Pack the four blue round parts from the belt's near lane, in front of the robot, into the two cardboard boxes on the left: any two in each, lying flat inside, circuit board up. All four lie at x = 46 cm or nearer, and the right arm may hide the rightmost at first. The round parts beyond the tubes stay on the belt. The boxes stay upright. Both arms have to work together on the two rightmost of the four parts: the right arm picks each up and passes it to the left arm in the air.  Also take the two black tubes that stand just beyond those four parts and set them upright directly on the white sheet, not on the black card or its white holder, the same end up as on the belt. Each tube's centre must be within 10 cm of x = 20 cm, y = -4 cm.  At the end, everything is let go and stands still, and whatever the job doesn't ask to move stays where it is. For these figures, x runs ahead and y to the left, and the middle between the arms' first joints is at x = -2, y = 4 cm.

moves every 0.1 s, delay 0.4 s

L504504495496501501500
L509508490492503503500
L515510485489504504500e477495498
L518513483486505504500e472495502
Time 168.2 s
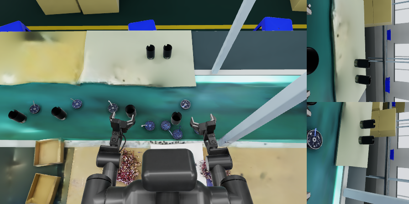C568 R561795356485530594599498516107e574756220 L449794359515528595599500484107e435757223

L521514483486507506479
L522512485486506505479
L523512488486505505485
L523511491487505505500e492502523
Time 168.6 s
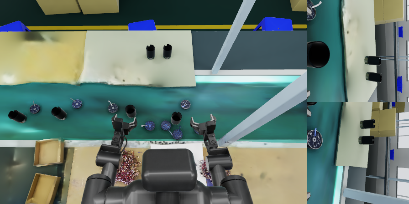C568 R561795356485530594599498516107e574756220 L453798354517541589598500481107e432756222

L525511494487506504500e494503529
L524511496486506505500
L525510499487505504500
L527510500488505504500
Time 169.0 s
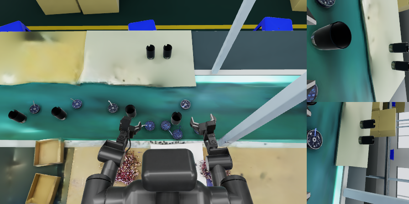C568 R561795356485530594599498516107e574756220 L462806347520562576596502473086e428756226

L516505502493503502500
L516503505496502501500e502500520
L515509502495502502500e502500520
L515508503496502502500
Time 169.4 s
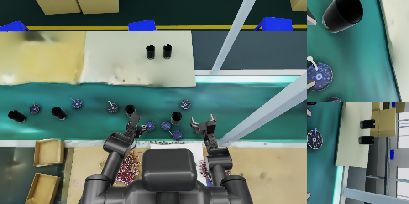C568 R561795356485530594599498516107e574756220 L471812344521578559594502465086e429758238

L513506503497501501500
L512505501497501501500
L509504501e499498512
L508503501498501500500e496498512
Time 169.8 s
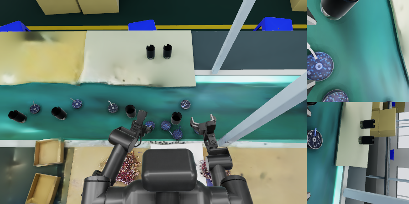C568 R561795356485530594599498516107e574756220 L478815345520583552593501462086e432758246

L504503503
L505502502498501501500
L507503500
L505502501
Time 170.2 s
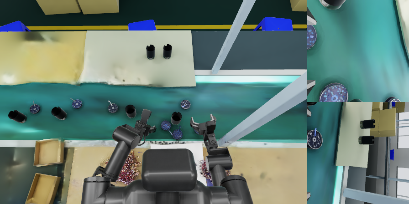C568 R561795356485530594599498516107e574756220 L483817345520585549592500461086e434758250

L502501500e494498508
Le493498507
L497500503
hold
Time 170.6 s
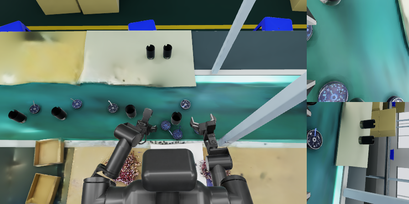C568 R561795356485530594599498516107e574756220 L484819345520586546592500460086e435758253

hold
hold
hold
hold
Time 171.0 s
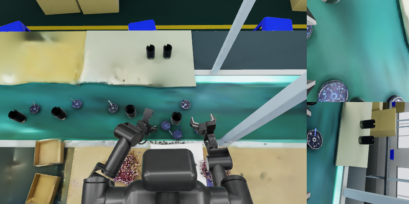C568 R561795356485530594599498516107e574756220 L485819345520586546592500460086e433757254

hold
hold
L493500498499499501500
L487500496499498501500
